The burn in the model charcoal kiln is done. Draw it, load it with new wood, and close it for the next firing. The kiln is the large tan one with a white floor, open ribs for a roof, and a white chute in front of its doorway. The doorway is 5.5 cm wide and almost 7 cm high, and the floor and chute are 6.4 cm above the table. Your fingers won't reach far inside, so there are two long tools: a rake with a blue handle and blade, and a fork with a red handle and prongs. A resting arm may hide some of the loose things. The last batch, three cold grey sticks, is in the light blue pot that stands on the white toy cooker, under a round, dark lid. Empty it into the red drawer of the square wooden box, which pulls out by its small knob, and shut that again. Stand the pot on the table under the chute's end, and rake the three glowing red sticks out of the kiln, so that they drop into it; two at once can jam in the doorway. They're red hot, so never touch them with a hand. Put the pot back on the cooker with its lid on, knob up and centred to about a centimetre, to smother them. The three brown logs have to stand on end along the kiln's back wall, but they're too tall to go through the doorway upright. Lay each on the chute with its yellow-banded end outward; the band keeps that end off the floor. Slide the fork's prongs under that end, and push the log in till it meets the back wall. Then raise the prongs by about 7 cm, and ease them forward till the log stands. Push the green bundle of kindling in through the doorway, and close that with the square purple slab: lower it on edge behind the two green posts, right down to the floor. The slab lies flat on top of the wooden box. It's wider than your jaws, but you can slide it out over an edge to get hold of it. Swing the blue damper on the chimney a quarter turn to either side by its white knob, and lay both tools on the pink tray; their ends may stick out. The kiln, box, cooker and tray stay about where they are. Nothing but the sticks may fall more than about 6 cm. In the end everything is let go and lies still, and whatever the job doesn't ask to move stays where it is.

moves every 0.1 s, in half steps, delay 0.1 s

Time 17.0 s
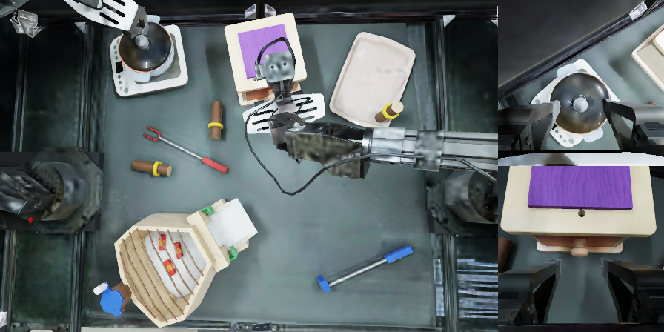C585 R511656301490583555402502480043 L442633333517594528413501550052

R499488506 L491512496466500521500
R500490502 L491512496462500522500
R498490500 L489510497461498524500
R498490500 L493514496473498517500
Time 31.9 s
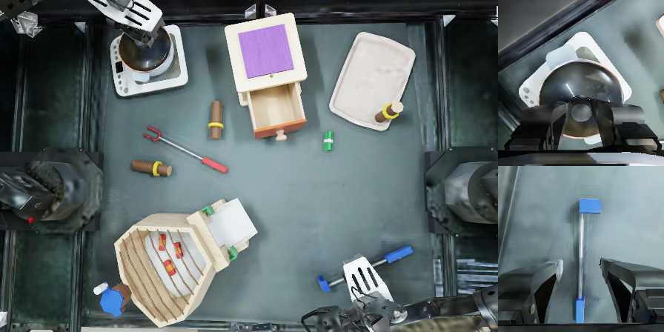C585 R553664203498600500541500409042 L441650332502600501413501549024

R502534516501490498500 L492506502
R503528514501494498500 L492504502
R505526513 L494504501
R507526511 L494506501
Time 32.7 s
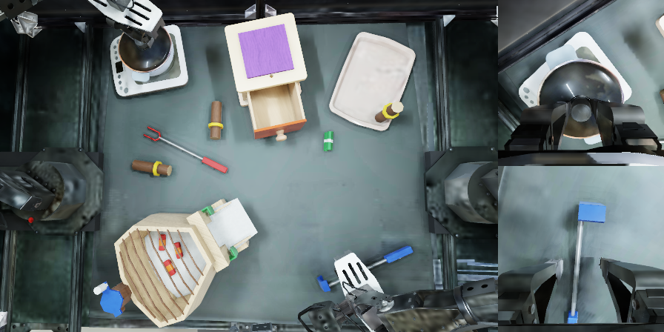C585 R552672203498600499546500411042 L441650332502600501413501549024

R507510513 L494504501
R507508513 L492504502
R507508513 L492506502
R507508511 L492506502
R509508512 L494506501
R509508512 L494506501
R507508511 L494506501
R505506511 L492504502
R507508511 L492504502
R507508511 L494506501
R507508511 L494506501
R507506511 L494506501
R507508511 L494506501
R507508511 L494504501
R507508511 L492506502
R507506511 L494506501
R507508511 L492504502
R507508513 L492506502
R507506511 L494506501
R507508511 L492506502
R507508513 L494506501
R507506511 L494504501
R507508511 L494504501
R507508511 L494504501
R507506511 L494506501
R507506511 L494506501
R507506511 L494504501
R507506511 L492504502
R515510519 L492506502
R519516528503500495500 L494506501
R516514523503500495460 L492504502
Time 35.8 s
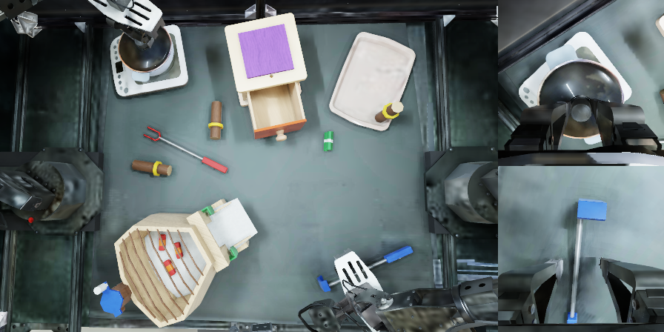C585 R553673204499600500546500411042 L441650332502600501413501549024

R510508516501500498460 L494506501
R509506512501500498473 L494504501
R509504510501500498493 L494504501
R507504511 L494504501
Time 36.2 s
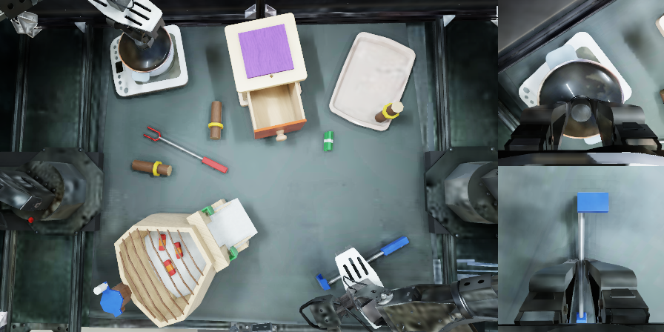C585 R554674205499600500546501411005 L441650332502600501413501549024

R507504511 L494506501
R507504511 L494506501
R502480508500500500496 L494504501
R497458505499500502496 L494506501
R492448502489494499496 L492504502
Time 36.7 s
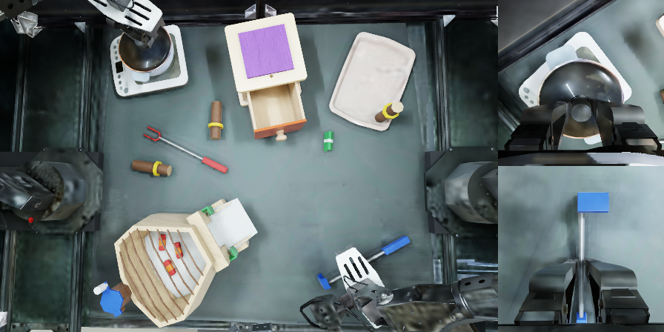C585 R554672206500600501546501411005 L441650332502600501413501549024

R486446501482488492496 L494506501
R483468504475486483496 L494506501
R483486504470484479496 L494504501
R484496502467482475496 L494504501
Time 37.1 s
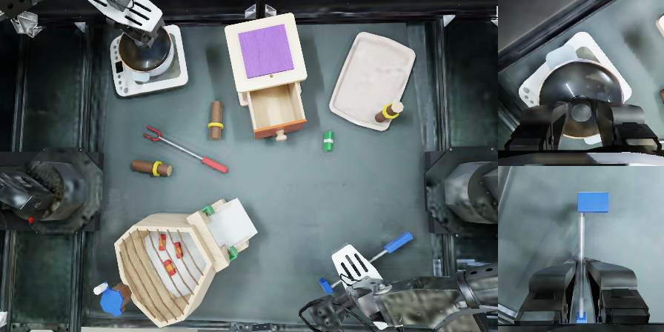C585 R553666206509599489555486418005 L441650332502600501413501549024

R484498502467482475496 L492506502
R484494500465482476496 L492506502
R484492500465482476496 L494504501
R484492500465480476496 L494506501
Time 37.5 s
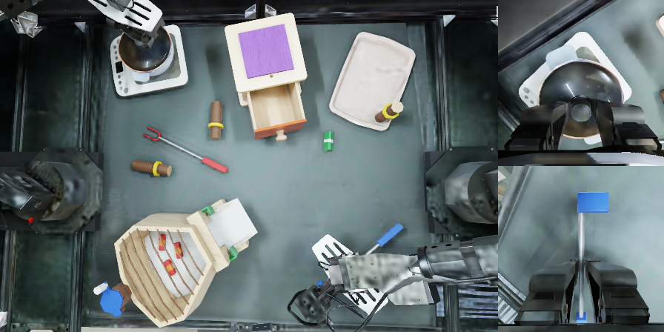C585 R551666207525594475561465429005 L441650332502600501413501549024

R485490499465480476496 L494506501
R485490499465480476496 L492506502
R484488500465480476496 L494506501
R484488502465478476496 L494506501
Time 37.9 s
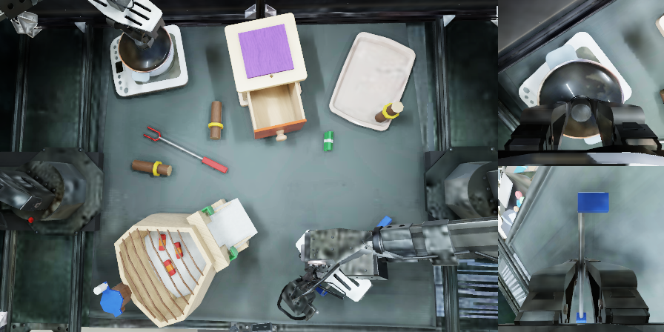C585 R549665207543582462562443446005 L441650332502600501413501549024

R484486502463478476496 L494504501
R484486502463478476496 L492504502
R483484504463478476496 L492506502
R484484504465478476496 L494506501
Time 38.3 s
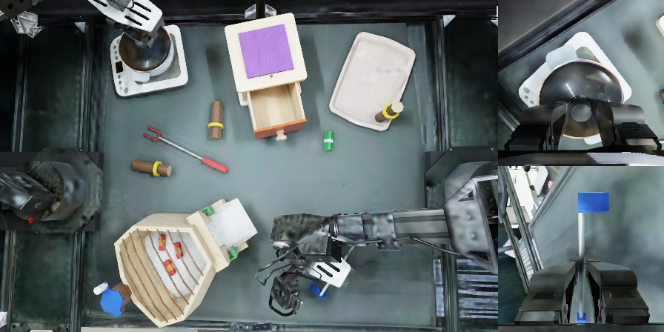C585 R547664208560566455558425467005 L441650332502600501413501549024

R484484504465478476496 L494506501
R486494503473486484496 L492506502
R492502500484494494496 L492504502
R494506499491498498496 L492506502
